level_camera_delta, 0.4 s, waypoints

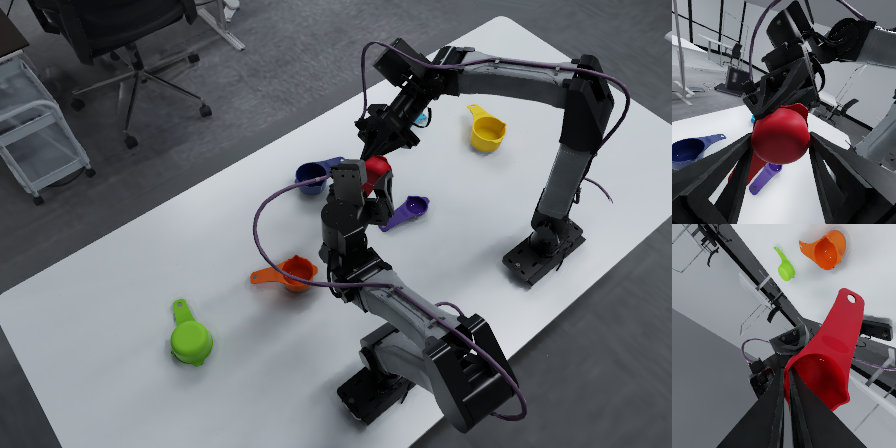R 65 778 652, -60 32 -73, 68 69 -26, 5. L 76 796 625, 38 1 93, 86 -38 -34, 56. Camera 1059, 1 84 55, 100 -1 0

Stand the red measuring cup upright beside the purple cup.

R500500500500500500495 L500500500500500500499
